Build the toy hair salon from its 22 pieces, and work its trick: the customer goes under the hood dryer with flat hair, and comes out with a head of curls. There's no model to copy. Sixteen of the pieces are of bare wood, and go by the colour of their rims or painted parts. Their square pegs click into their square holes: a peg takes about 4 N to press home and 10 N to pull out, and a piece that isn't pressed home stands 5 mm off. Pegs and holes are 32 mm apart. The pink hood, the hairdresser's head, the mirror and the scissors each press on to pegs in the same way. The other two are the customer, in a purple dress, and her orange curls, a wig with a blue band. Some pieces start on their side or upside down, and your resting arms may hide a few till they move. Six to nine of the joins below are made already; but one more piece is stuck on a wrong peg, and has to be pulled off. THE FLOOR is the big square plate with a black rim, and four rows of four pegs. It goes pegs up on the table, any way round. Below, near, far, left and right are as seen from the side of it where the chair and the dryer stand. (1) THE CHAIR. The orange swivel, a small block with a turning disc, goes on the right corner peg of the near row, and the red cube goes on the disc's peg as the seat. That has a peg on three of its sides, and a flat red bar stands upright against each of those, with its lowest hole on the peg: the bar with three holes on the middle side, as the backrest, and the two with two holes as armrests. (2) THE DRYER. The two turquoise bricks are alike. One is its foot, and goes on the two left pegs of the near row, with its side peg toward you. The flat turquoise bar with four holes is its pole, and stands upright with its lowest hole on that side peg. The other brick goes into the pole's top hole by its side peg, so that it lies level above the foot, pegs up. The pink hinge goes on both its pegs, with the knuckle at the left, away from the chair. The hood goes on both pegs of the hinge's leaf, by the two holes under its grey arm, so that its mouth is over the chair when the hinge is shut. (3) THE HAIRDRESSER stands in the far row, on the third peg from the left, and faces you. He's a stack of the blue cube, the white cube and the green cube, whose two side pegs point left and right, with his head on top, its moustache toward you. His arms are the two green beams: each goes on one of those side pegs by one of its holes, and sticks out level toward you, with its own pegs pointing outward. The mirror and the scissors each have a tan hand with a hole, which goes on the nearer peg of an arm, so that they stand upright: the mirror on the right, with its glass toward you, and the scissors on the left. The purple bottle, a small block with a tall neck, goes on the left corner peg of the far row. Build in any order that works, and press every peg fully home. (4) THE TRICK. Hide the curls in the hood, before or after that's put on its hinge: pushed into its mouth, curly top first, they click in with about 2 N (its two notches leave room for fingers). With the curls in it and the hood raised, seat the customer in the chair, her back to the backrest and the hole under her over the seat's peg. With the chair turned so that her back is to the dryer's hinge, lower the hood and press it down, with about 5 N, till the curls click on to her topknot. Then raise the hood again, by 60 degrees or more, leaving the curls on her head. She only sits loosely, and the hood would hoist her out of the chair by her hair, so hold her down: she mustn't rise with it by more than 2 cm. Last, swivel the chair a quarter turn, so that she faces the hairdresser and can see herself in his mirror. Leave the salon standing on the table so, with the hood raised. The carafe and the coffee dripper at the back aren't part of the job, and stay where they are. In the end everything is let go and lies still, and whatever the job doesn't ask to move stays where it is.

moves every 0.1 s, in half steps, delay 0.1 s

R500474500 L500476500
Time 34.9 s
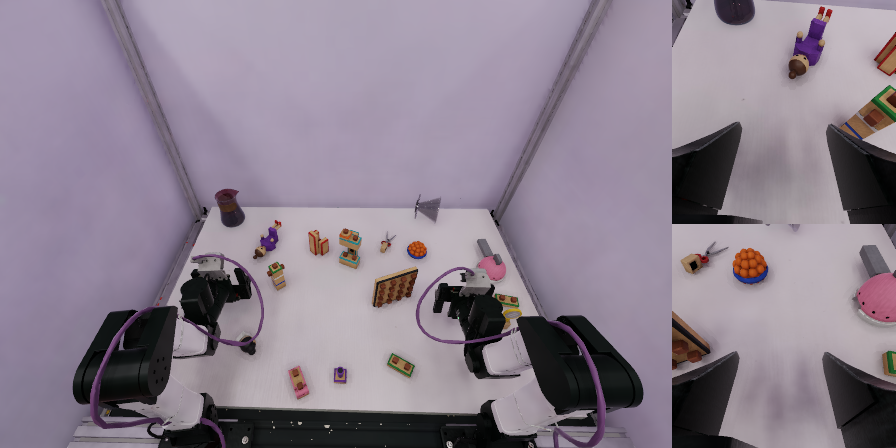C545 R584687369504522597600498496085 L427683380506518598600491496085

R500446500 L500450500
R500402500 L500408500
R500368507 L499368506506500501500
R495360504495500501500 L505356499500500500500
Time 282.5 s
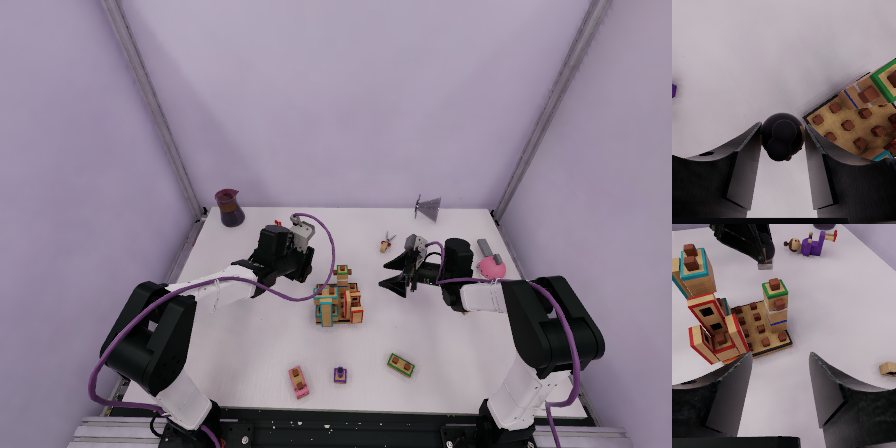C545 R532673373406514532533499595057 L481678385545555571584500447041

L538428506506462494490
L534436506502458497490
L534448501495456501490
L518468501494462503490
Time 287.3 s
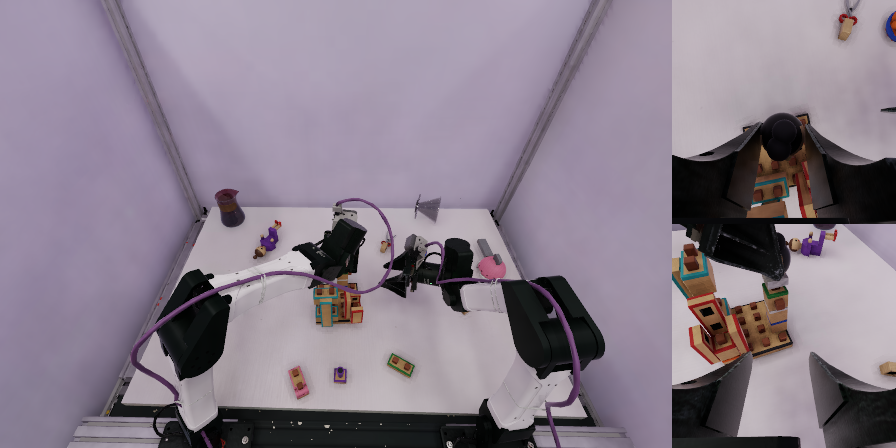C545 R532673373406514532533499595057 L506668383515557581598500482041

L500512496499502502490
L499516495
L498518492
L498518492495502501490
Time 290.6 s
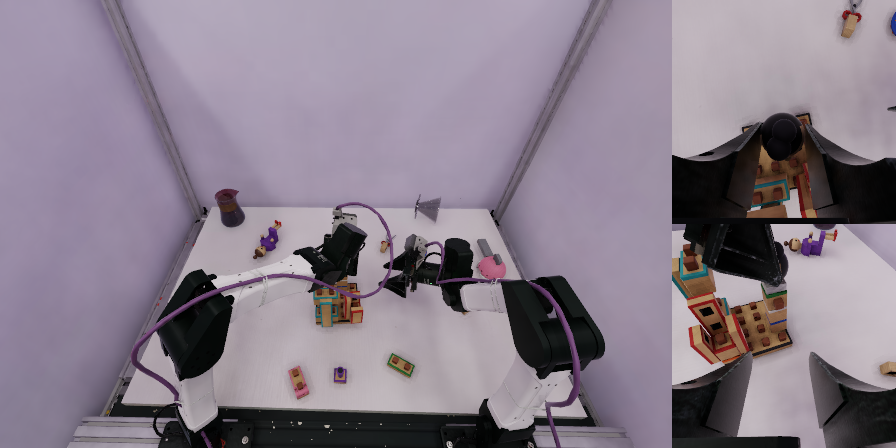C545 R532673373406514532533499595057 L505670382514557581598501482041

L470554464476506521490
L473552463476506521490
L474552462476506521490
L473552463476506521490
L473552463478506522490
L473552463478506522490
L473552463478506522490
L470552464478504522490
L470552464476504521490
L472550465478504522490
L472552465478504522490
L472550465478504522490
L471550467478504522490
L471550467478504522490
L471550467478504522490
L472550465478504522490
L472550465478504522490
L475562463475506520490
L478574462473508519490
L478574462473508519490
L478574462473506519490
L484556468479506516490
L486540476484504512490
L489522482491504508490
L492506491495502504490
L502488501504500498490
L514466512510500490490
L515468511510500490524
L514468512510500490524
L514470512510500490523
L511468513510500490500
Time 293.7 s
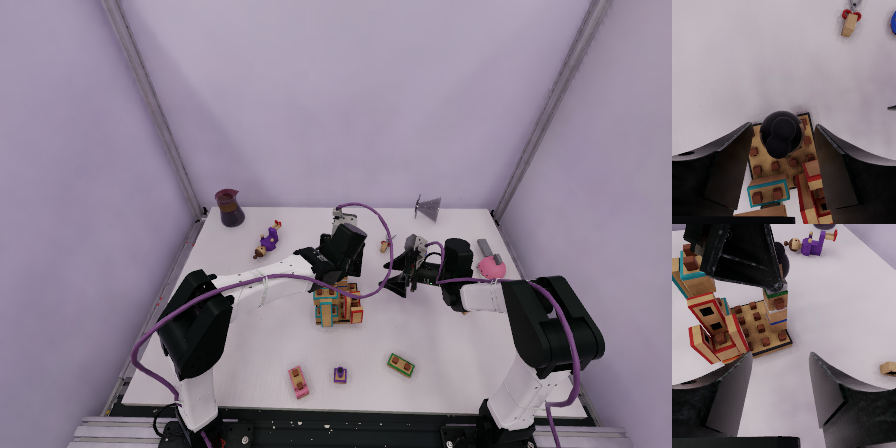C545 R532673373406514532533499595057 L505670382514557581598500482063

L511468513510500490500
L511466513510500490500
L514466512510500490500
L514464512510500490500
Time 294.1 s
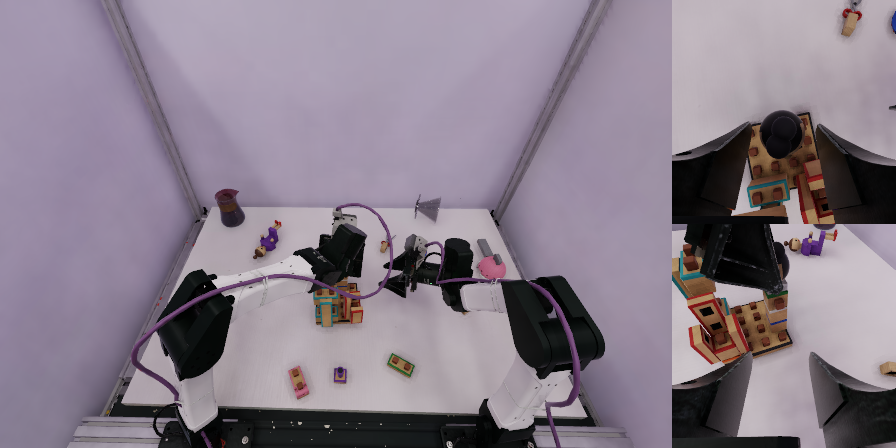C545 R532673373406514532533499595057 L505670382514557581598501482064

L514464512510500490500
L510456503509500492500
L508448493509500492500
L499436469508508491500
L490424448508518491500
L478410418510538487495
L475394398514554483495
L484400380516568484493
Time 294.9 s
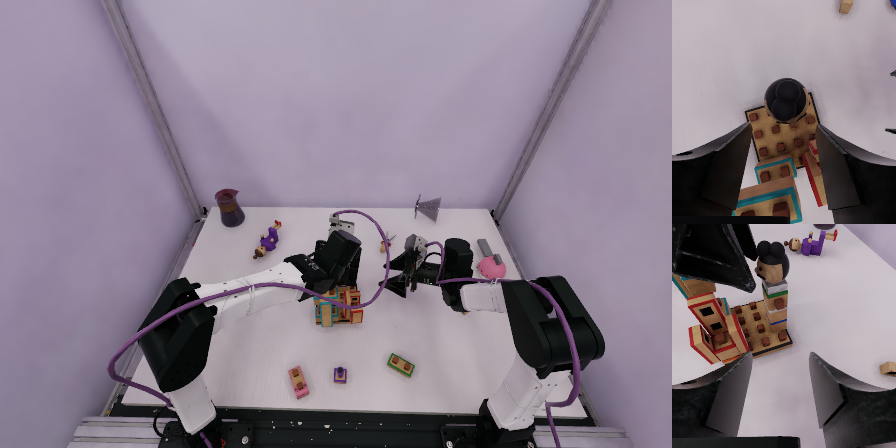C545 R532673373406514532533499595057 L502669372521560578596501473062

L498412372515574486500
L518442368507576495494
L527472361500574504500
L527508365493572512494
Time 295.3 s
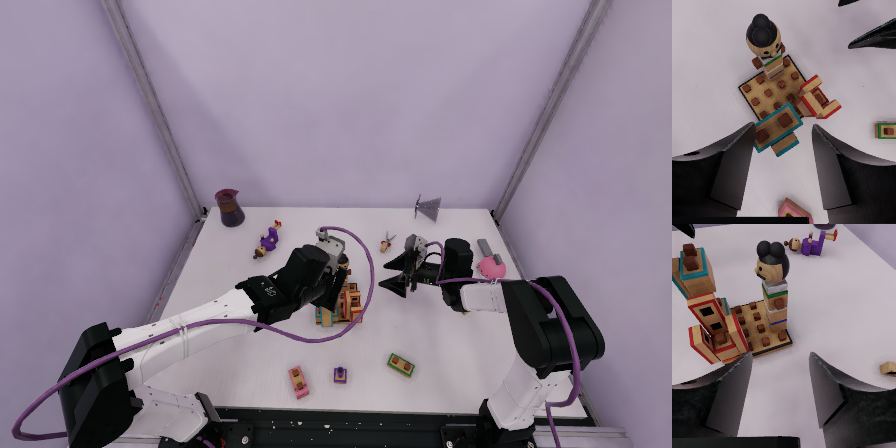C545 R532673373406514532533499595057 L498661353546557568583499445055

L517538369489568515500
L509554388491564511500
L508558401494562506500
L513548422500560496500
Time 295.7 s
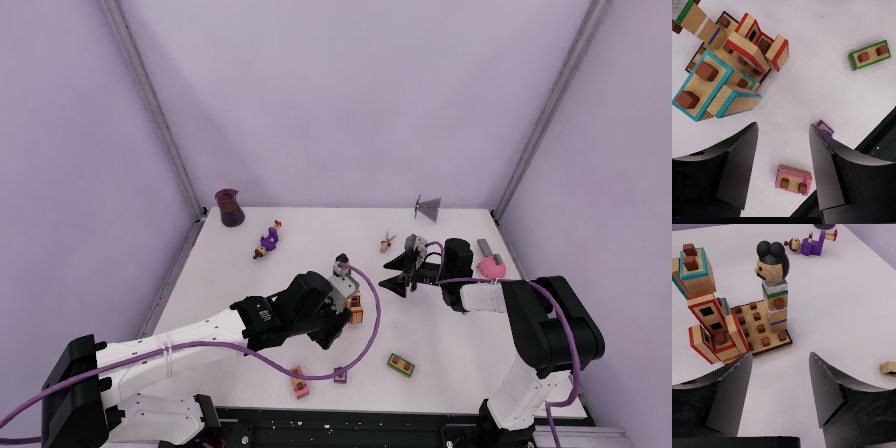C545 R532673373406514532533499595057 L499672333557569545561502421051

L521538436505558487500
L532520452510552478500
L541508461511550472500
L545496470512544470500
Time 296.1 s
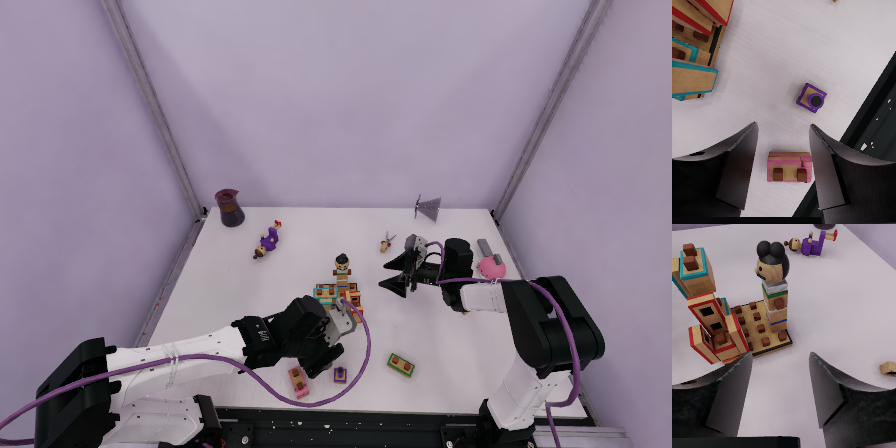C545 R532673373406514532533499595057 L495687321561575527541499409051

L544492475513540469500
L544486479512534470500
L541484484511530472500
L542472494512524475500
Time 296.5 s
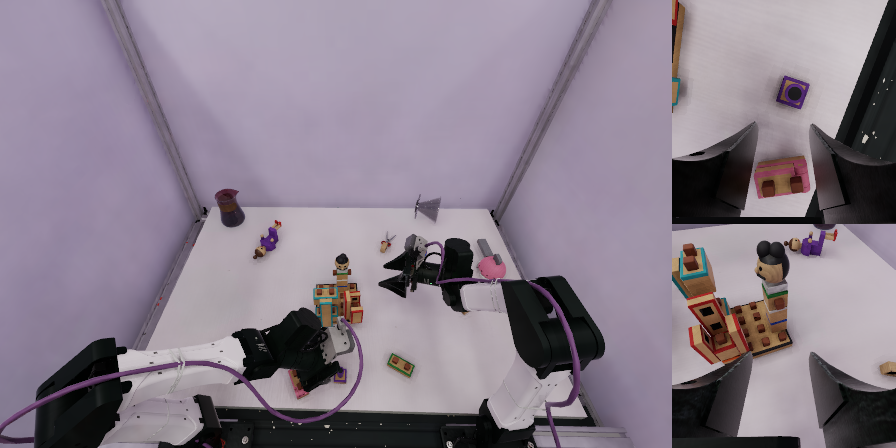C545 R532673373406514532533499595057 L496693316567572517526498403051

L539466500511518476500
L536464505509512480500
L532466505508510482500
L529468503507508483500
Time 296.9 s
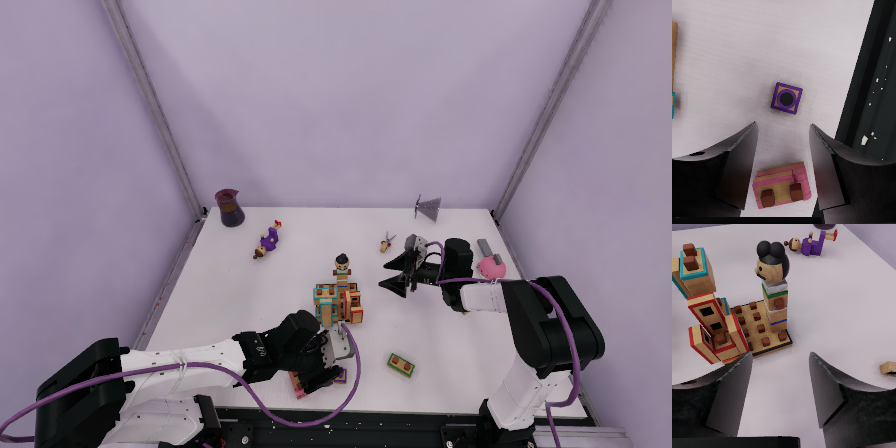C545 R532673373406514532533499595057 L498693316571569514521499402051

L527468502506508485500
L526470503505506484500
L526470503505506484500
L526470503505506484500
L526470503506506485500
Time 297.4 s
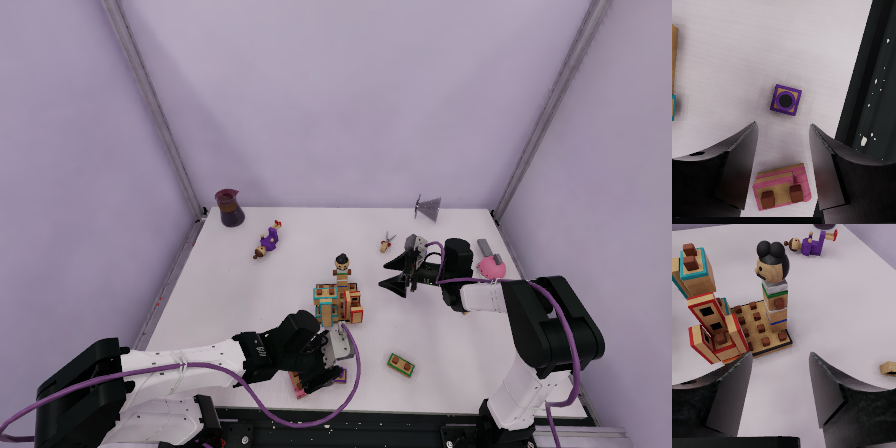C545 R532673373406514532533499595057 L498693315572568514520499402051

L526470503506506485500
L526470503505506487500
L523470504505506487500
L523470504505506487500
L523470504505506487500
L525470505505506487500
L523470504504506486500
L523470504505504487500
L523470504505504487500
L523470504505504487500
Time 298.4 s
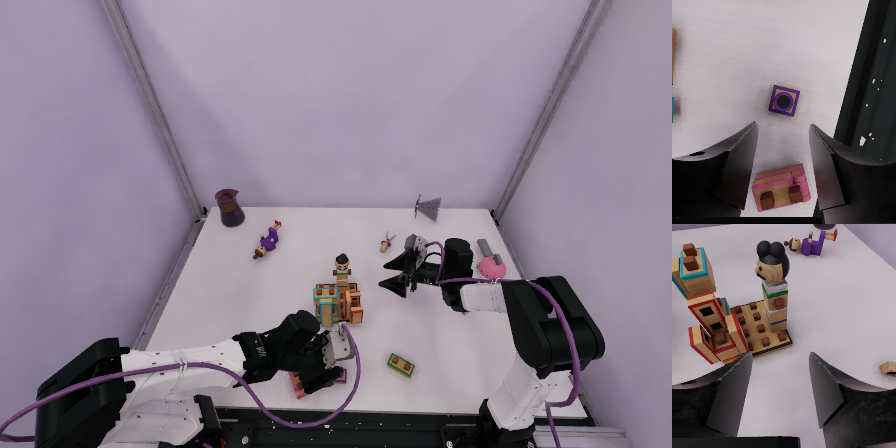C545 R532673373406514532533499595057 L498693315572568513519499402051

L521470507505504487500
L521470507505504487500
L522470506505504487500
L522470506505504487500
L522472506505504487500
L518476506504502489490
L514482504503502490490
L528484504504504489492
L538486506508506486500
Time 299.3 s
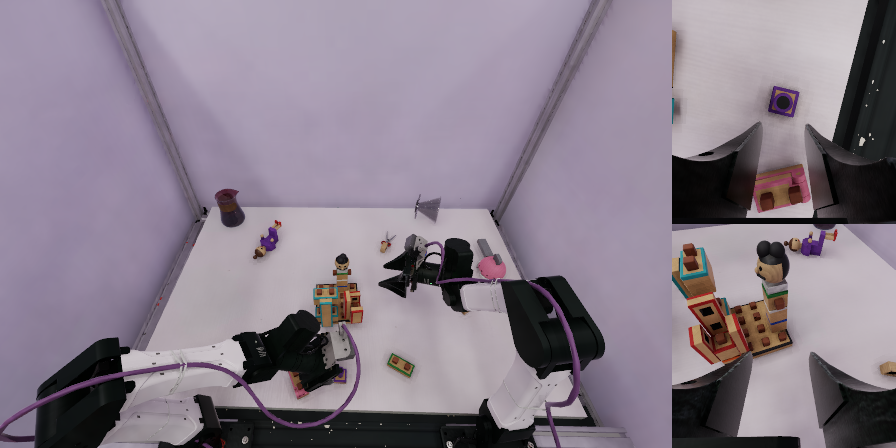C545 R532673373406514532533499595057 L499693315572568513518499402041

L540486507508506486500
L540488507508506486500
L535488511508504486500
L535490511508504486500
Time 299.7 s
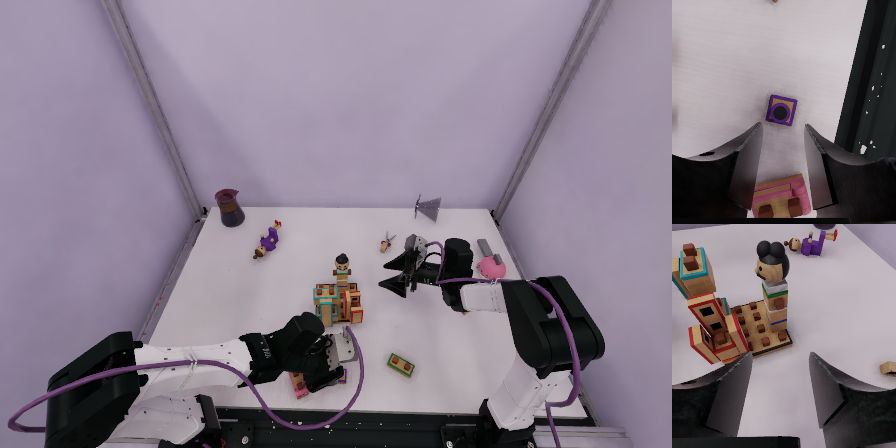C545 R532673373406514532533499595057 L501695315573567512516500401041

L532490509507502488500
L527490509506502490500
L526492508506502490500
L522496510505500491500
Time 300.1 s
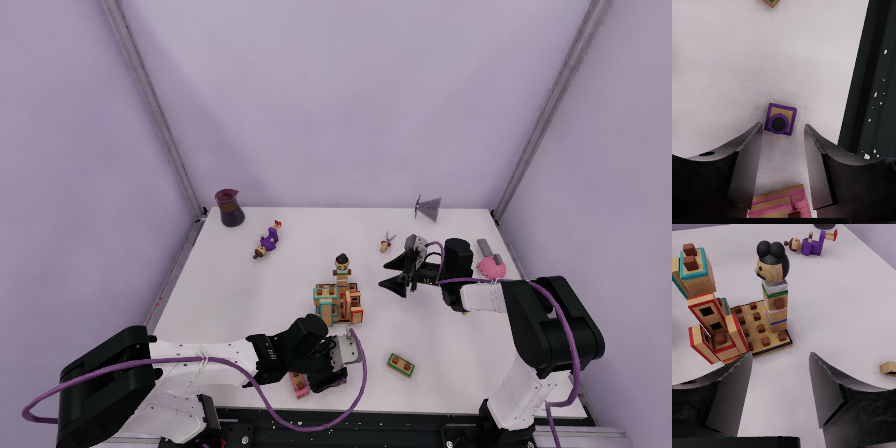C545 R532673373406514532533499595057 L503697315574566511515500401041

L520492509505500491500
L518486508505500491500
L518480508506500490500
L518480508506500490500
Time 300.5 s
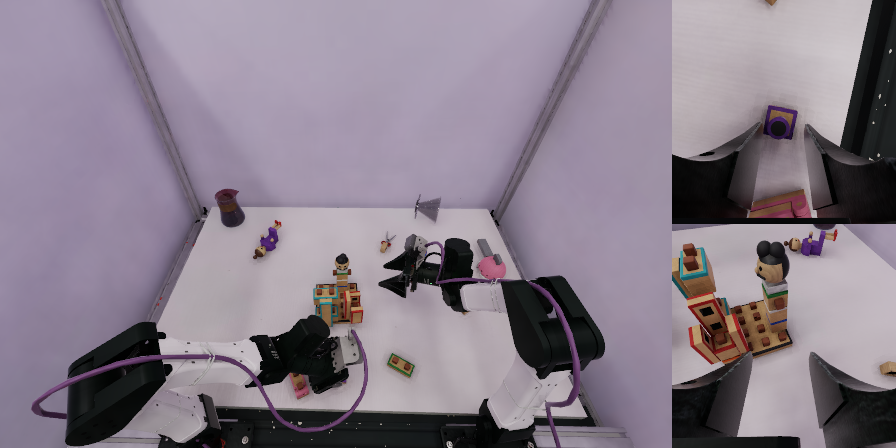C545 R532673373406514532533499595057 L504698315574567511515500401041

L516480509506500490500
L516482509505500491500
L514482508505500491500
L516482509505500491500
